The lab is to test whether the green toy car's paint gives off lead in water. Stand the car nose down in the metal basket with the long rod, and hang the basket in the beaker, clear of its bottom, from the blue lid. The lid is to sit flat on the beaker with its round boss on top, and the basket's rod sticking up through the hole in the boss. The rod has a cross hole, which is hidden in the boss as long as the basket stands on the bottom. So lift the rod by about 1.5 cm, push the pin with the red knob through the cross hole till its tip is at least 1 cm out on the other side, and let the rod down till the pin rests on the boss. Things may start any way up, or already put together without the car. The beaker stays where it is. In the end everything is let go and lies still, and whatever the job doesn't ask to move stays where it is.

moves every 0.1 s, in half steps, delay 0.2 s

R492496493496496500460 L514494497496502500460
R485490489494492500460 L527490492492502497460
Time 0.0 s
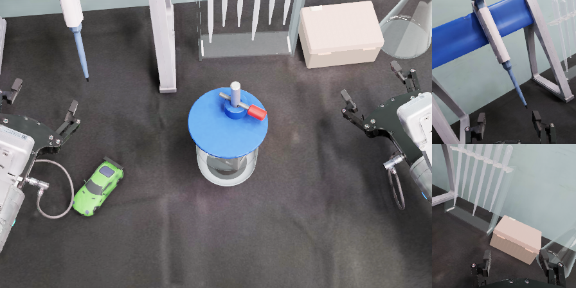C564 R552675360462512592586468540071e604647227 L441670353524507597591533475070e410647212

R474480480490486501470 L549480484488504497468
R466478473486484501489 L562476479484506497488
R466474473488484501500 L566470479484508495500
R464474473488482501500 L566472481484508495500
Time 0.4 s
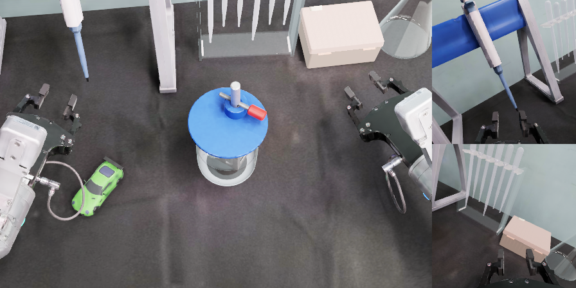C564 R547673357455518588583471548032e607646227 L448667351526513596591530472030e410647211

R464474473486482501500 L568472479484508497500
R464468475486482501500 L572466480484508497500
R475476484492488501500 L551474488490504497500
R477476484492488501500 L551472488490504495500
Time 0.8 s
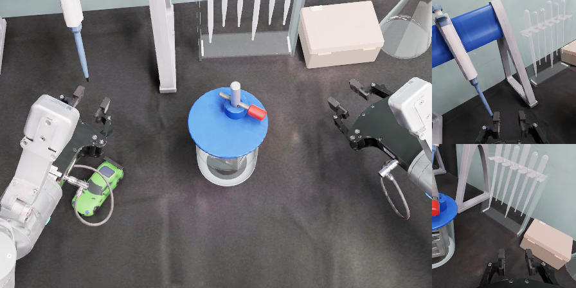C564 R540670351445527579576478561031e610643227 L460663347530525592590524464028e411647212

R468478475488484501500 L560476483484506495500
R462468475488482501500 L572464482484508495500
R473480482492488501500 L549472490490504497500
R473480482492488501500 L549472490490504495500
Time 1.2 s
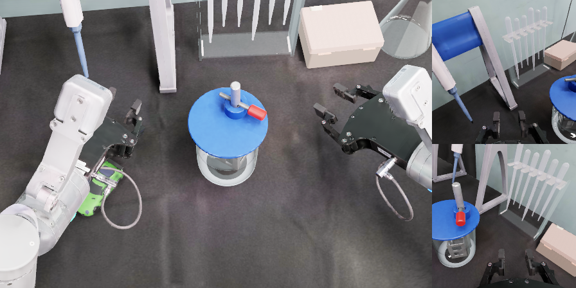C564 R534665346437533570569484570031e612640229 L471659343534534588589517459028e413648215

R466482473486484501500 L557474484484506495500
R460470473486480501500 L572464482484508495500
R475478484492486499500 L549472490492504497500
R481482488494490500500 L545476490492504497500
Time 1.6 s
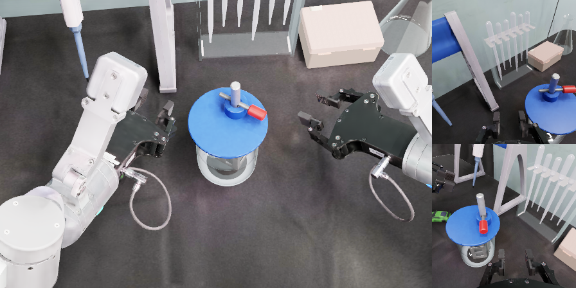C564 R527662341429538559561492578031e613638232 L482655340538542582588511454028e418649220

R479488484492490501500 L541482487488504497500
R477484484494490502500 L545474490492504495500
R483488489494492500500 L535480493494504498500
R485490489496494500500 L531486492494504498500e510496521
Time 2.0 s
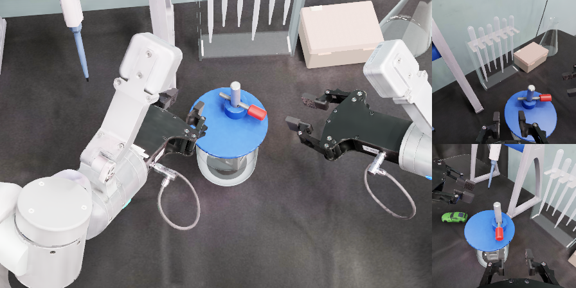C564 R523659338425541551555496583031e613637236 L491651338541547578587506451028e424651225

R487490493496494502500 L522488496496502498500
R489494493 L516492497496502500500
R494496498 L516492495
R494500496498498500500 L516492497496500500500
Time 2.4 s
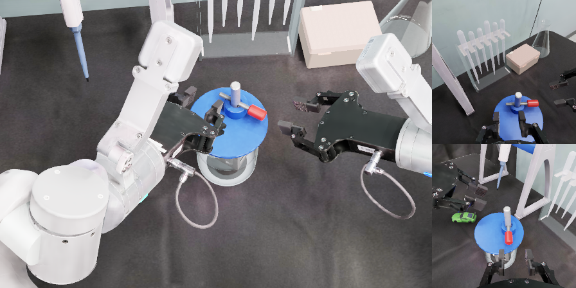C564 R520657336423543547551499586031e613636238 L496648337543550575586502449028e427650229

R492498495 L516494495e499492516
R492496495498498500500 L516492497496502498500e491490517
R494498498 L506496498
R496498498
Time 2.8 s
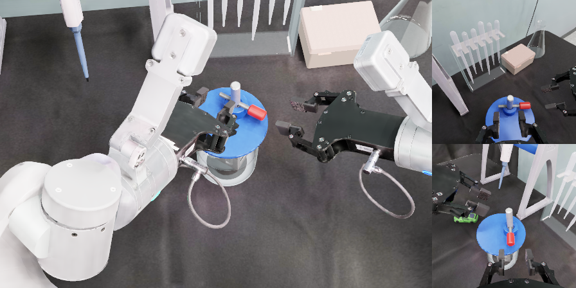C564 R520657335422543546551500586031e613636238 L499647336544552574586500449028e429650231

hold
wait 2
R492502501 L506504506
R486506505 L507508513
R473512512500502502500 L514516523
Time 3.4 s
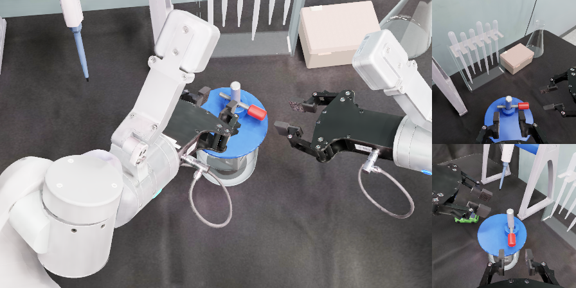C564 R519656335422543545550501587031e612636239 L500647336544552573586500449028e428649232

R469516518 L518518527502500500500
R473512512 L516516521e488486519
R481508513502502500493 L513514517502500500495e484486519
R483508513502502500493 L505512518502500502495
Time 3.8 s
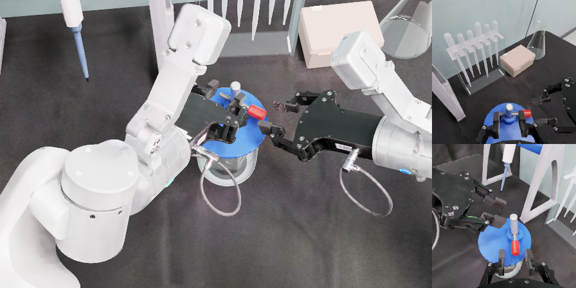C564 R514659337422543545550502586031e609638241 L503649340544552573586500449028e429648235

R483510511500502500495 L505512514
R487506511 L505508512
R489506509 L507508511
R489508509 L507508511
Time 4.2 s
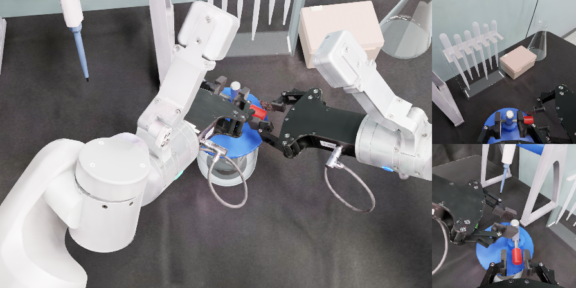C564 R510660339422542546551501586025e606640243 L504652343544551574586500449024e428646238

R493506508 L505506508e489490511
R498502506 L504502504e485488511
R500500504 L496502504
R500500504500500500481 L498502502500500500476
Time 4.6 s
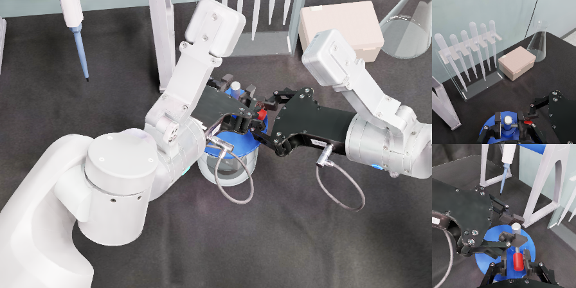C564 R509661340422543546551501586024e604640244 L506653345545551573586500448024e428645239

R500500502500500500481 L498502502500500500476
R502500502502500500489 L498500500500500500487
R500500500502500500493 L498500500500500500489
R500500500500500500493 L498500500500500500489
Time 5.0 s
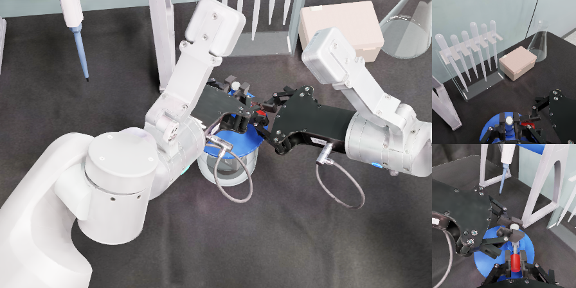C564 R509661340422543546551501586014e604640244 L506653345544551574586500448012e427645240

R500500500500500500493 L500500500500500500489
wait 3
L500498500
R500498500 L500496500
L500496500
R502498500 L500496500e489490507
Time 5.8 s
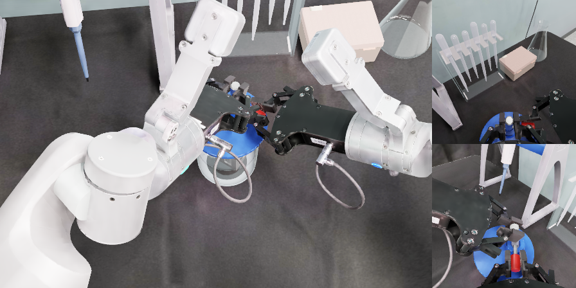C564 R508661340422542546551501586013e604640244 L505653345544551574586500448012e426644240

L500494500e485490509
L498496502
hold
hold
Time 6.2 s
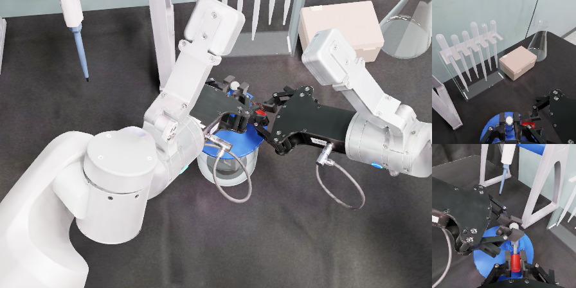C564 R509661340422542546551501586013e604640244 L505653345544551573586500448012e425643241

hold
hold
hold
hold
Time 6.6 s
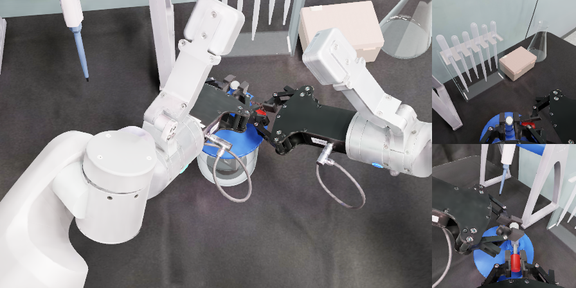C564 R509661340422542546551501586013e604640244 L505652345544551573586500448012e425643241

hold
R504500498
R506500496
R515500491
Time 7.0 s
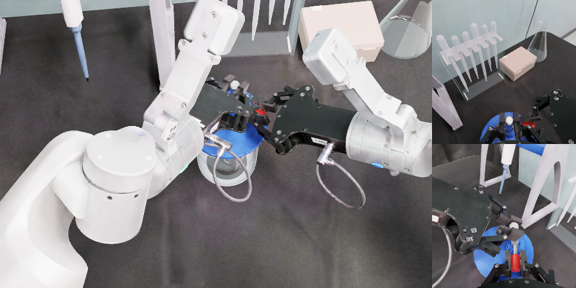C564 R509661340422542546551501586013e604640244 L505652345544551574586500448012e425643241

R521500488
R525502484
R527502482
R532500480 Le487490507
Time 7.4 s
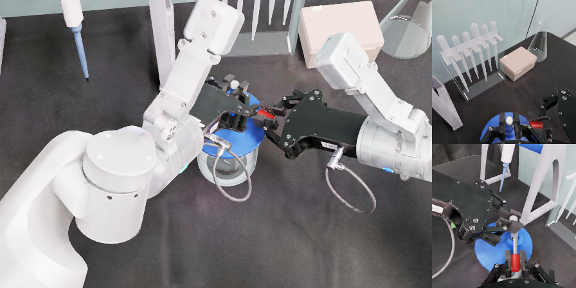C564 R512661338422542546551501586013e607640241 L505652345544551574586500448012e425643241

R532498480 Le487488507
R523500486
R517500487 L500504500
R515498487 L502508498
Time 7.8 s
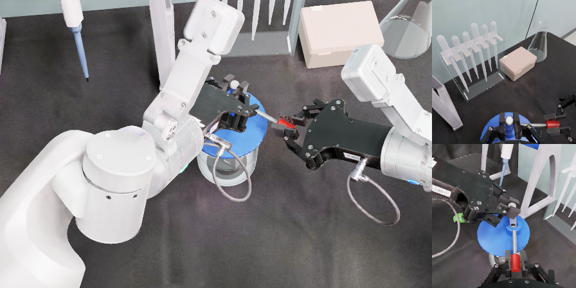C564 R518661335422542546552501586013e611638237 L505652345544551574586500448012e423642242

R515498489 L502508498
R513500491 L502510498
R508500495 L500510496
R506500494 L500516496e486490503
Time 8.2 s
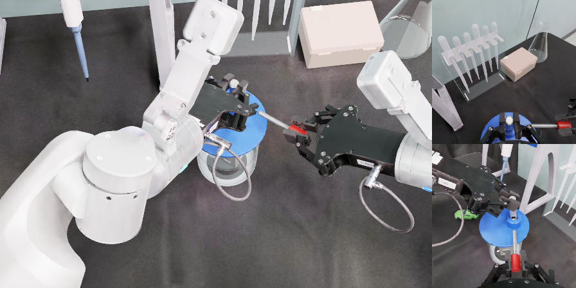C564 R521660333422542546552501586013e614637235 L505652345544551574586501448012e423642242

R504498496 L500522496e486490503
R502498496 L498522496
L498522496
L500514496
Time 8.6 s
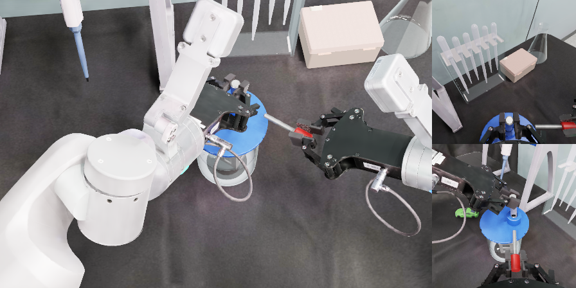C564 R523660332422543546552501586013e615636234 L505653345545550574586500448012e422641242

L500508498500500500537
L500504498500500500537
L500504498498500500531
L500504498498500500511
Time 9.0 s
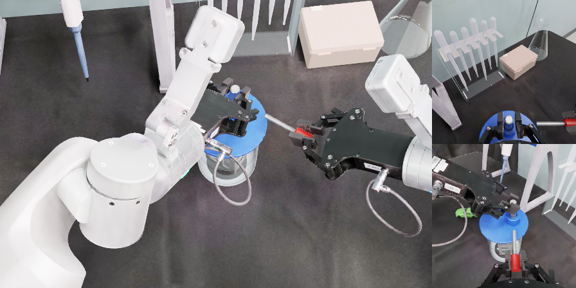C564 R523660332422542546551501586013e615636233 L505655345544551574586501448027e422641242

hold
hold
hold
hold
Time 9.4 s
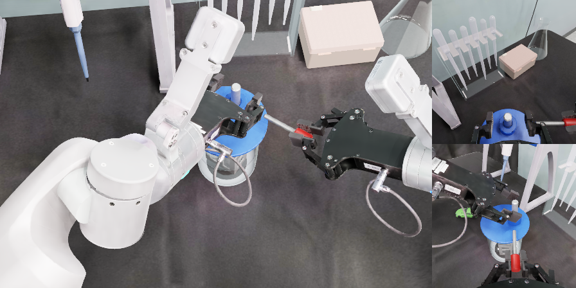C564 R522660332422542546551501586013e615636233 L506656345544551574586500448047e422641242

hold
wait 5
R503506486498504498490 L500504500
R504510472496508496490 L500510500
R505534458496508494490 L500518502
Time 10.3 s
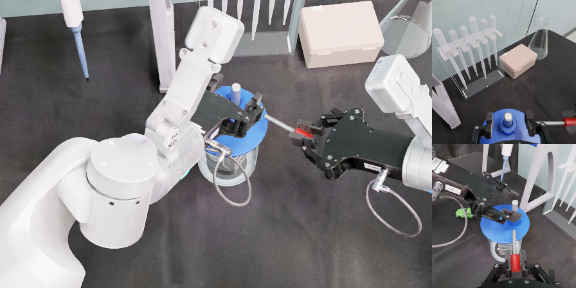C564 R523660332422542547552501585013e615636233 L505656345544551574586500448047e421641242

R506552454496510494490 L500524502
R507558458494510496490 L500524502
R505560466496506496490 L502522500
R506568474496506496490 L502520500
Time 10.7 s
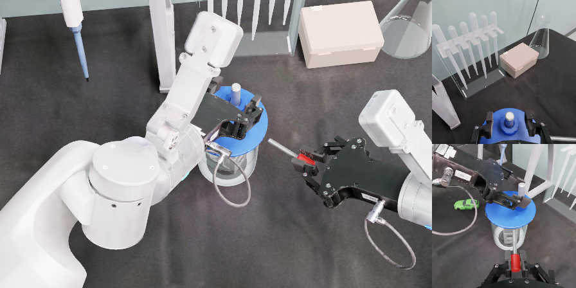C564 R524667324427546551558501582013e617636226 L505659346544551574586500449047e421641242

R504578472494506496490 L502520500
R502558478 L502516500
R502558478498504498490 L502510498
R504566480498506498490 L502508498
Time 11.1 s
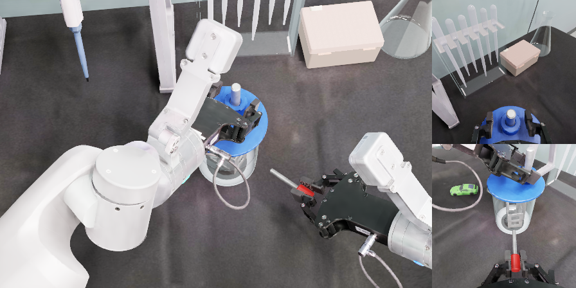C564 R525679320431549553561501579013e617638221 L505662346544551574586500449047e421641241

R502574474494504498490 L502506498
R501556484 L502506498500500500470
R501546490 L502504498500500500470
R500532494 L502502498500500500479
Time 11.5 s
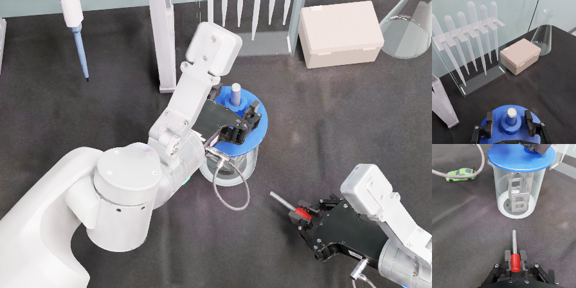C564 R525690316433550555564501577013e615640217 L505663346544551574586500449043e421641241

R498522494 L502502498500500500488
R498510498 L502502498500500500488
R498506498 L502502498500500500488
R500504498500500498517
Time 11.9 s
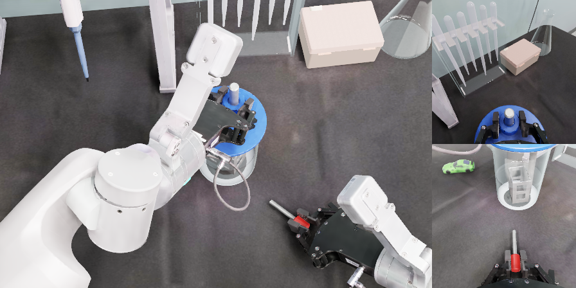C564 R525695316433550555564501577013e614641217 L505663346544551574586500449030e421641241

R500504498500500498517
R498504498498500498514 L500494498
L500484498
L500462500
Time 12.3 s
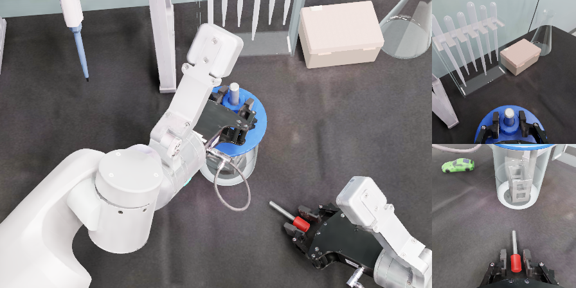C564 R525696315433551555564501577026e614641217 L505663346544551574586501449030e422642241

L500442504
L502448506
L502456506
L500460504
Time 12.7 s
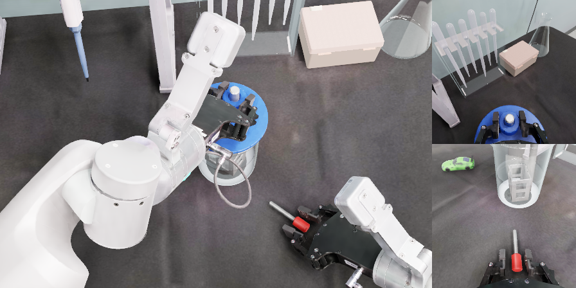C564 R525696315434551555564501577028e614641217 L506658345544552573586500449030e422641242

L500454506
L500462504
L500468504
L500474504
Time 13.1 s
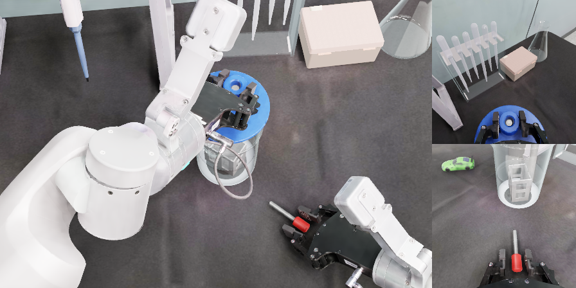C564 R525696315434551555564501577028e614641217 L506652345544552573586500449030e423640244

L500474504e491484515
L500476504e489482515
L498476506
L498480504
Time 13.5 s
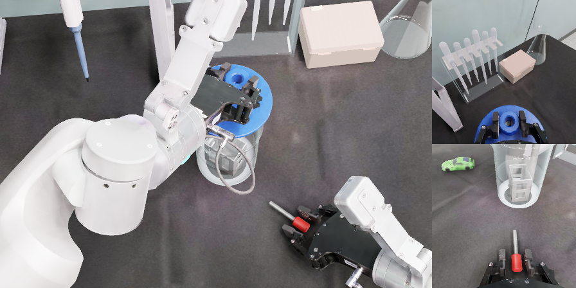C564 R525696315434551555564501577028e614641217 L506648345544552573586500449030e422639245

L500484502
L500488504
L500490504
L500490504
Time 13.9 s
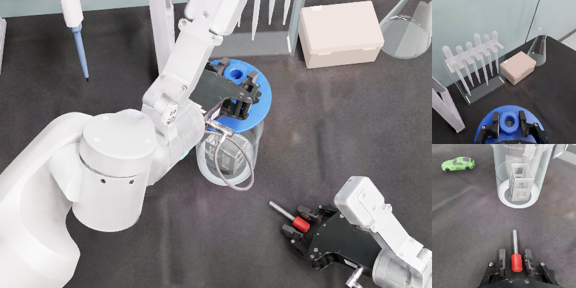C564 R525696315434551555564501577028e614641217 L506646345544552574586500449030e422638246

L500492504
L500492502
L500494502
L500496502
hold
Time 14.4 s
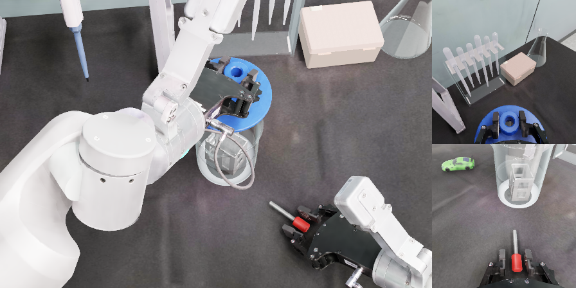C564 R525696315434551555564501577028e614641217 L506646346544551574586500449030e422638246

hold
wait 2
R506496494 L495500488500498500490
R511490489 L490502475500494500490
R523484484 L484518455498490500490
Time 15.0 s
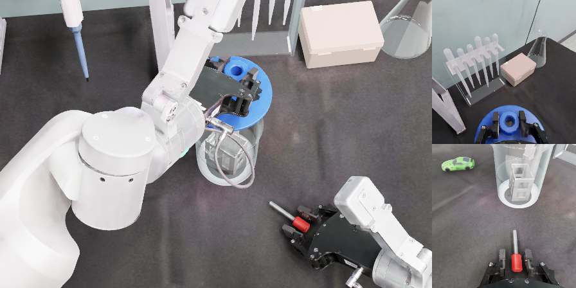C564 R525695315434551555564501577028e615641217 L505645346544551574586500449030e422638245

R529476482 L477532440498488500490
R527478484 L480534442498490500490e480518454
R516474497500496500500 L482538446498488500490e477514456
R507466509500494502500 L480544444500488502490
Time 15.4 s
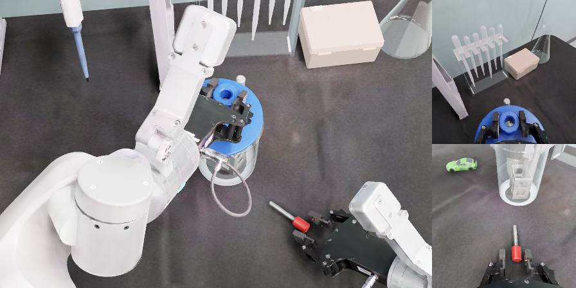C564 R529692312434551554564501577028e618638215 L502647338538550577590500456030e421643238

R505458518500494502500 L481554436498490502490
R503472514 L487538457498494502490
R494466528500494500500 L489542461498494502490
R483456539498488502500 L485550461500492500490
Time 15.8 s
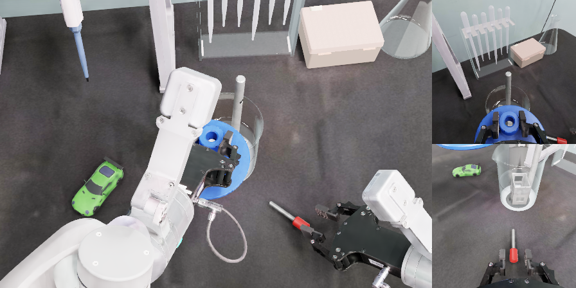C564 R530686313431551552561502579028e620635216 L498655328531550580593501463030e417646229

R480440555500486504500 L484568449496492500490
R489464535500492502500 L491544465496494502490
R487464535502494502500 L494548471498496502490
R481460539498490502500 L492558475500496500490
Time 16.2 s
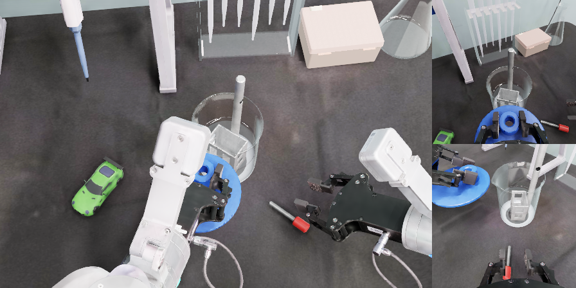C564 R527678320427551546555504584028e619635224 L495663321527551582595500469030e414647221

R478444552500488502500 L491582465496496502490
R487462537500492502500 L494554475
R487464535500492502500 L496550478498498502490
R483460541498488502500 L492554479500496500490
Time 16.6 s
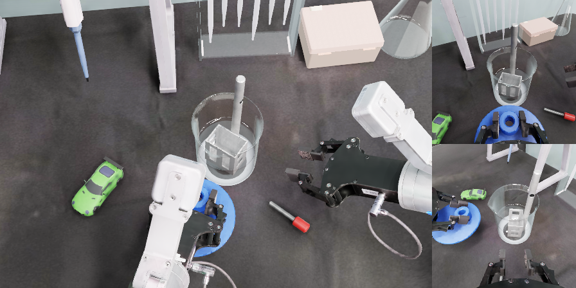C564 R523670327423550540549505587028e615635233 L493673317524550583596500472030e413648216

R478444552500488502500 L492570471496496502490
R487464537500494502500 L496548480
R489468531500494502500 L499528486
R488474527498492502500 L501518492
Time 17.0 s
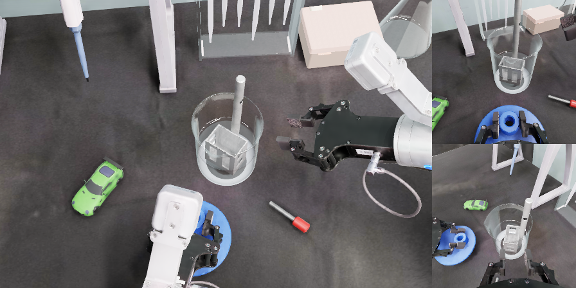C564 R520662334420550533542507591028e611634243 L492683313521551584597500475030e413648212

R488466531500492502500 L499518490
R490476523 L499516492
R494482520500496500500 L499514492500498500490
R495486516 L500512494
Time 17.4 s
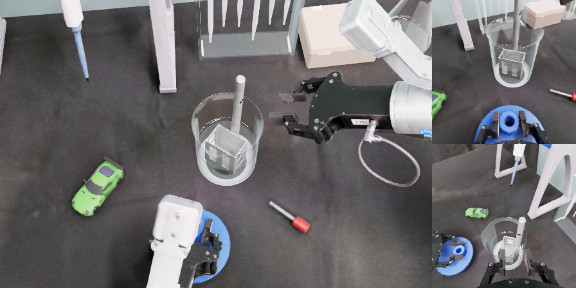C564 R517656339418549529537508593028e608632250 L491686312521551583597500475030e413648211

R497490512 L502508494
R497492508498498500500 L500504496
R497494508498496500500 L500502496
R497490512 L500502496
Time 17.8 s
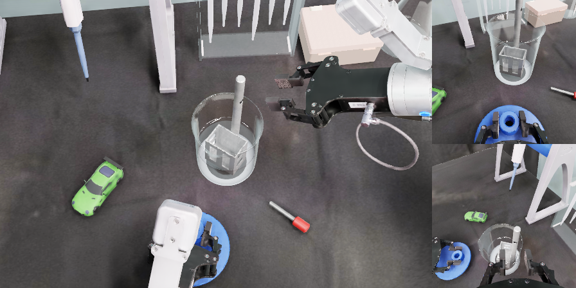C564 R516653342417549527535508593028e606630254 L491687312520551584597500476030e413649211

R497490510500498502500 L500502496
R497490508 L500502496
R500496506
hold
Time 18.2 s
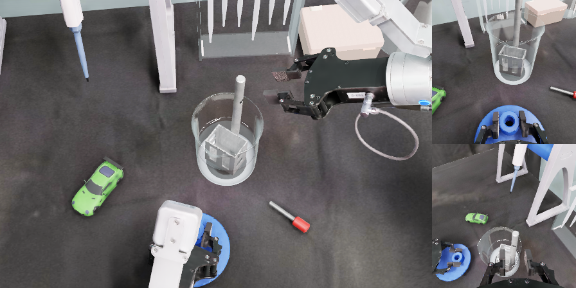C564 R515652343417549525533509594028e605629256 L491687311520551584597500476030e413649211

hold
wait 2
R494504502 L500504500
R486508505 L500508500
R469518510500498500500 L500516500
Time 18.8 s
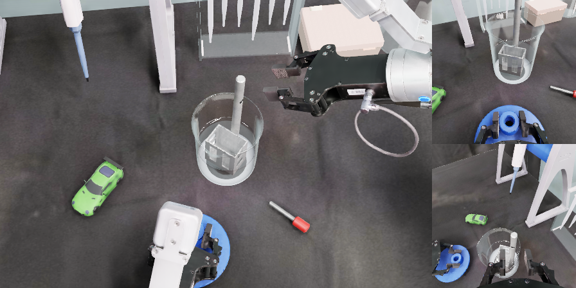C564 R515651344416549525533509594028e604629257 L491688311520551584597500476030e413649210

R459524513 L502520500
R457524513498498500495 L502518500500502500490
R461522513498498500495 L504512500
R471516510 L502506500
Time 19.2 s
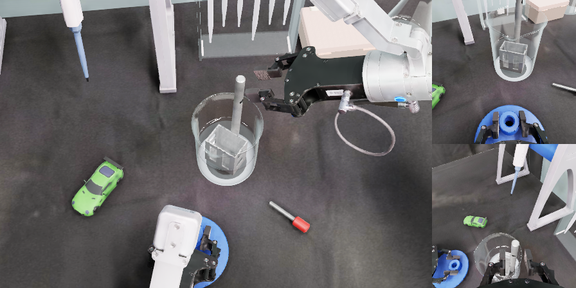C564 R509655346416549524532509594028e600630259 L491690311520551584597501476030e413649210

R479512506
R492504505
R496502504
R500500502500502500476 L500502500498500500519
